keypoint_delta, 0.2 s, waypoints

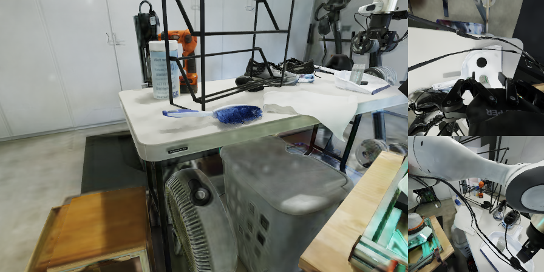R 765 113 1087, 0 100 -1, 47 0 -88, 67. Camera 253, -1 43 90, 100 1 0

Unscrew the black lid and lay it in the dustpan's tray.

done
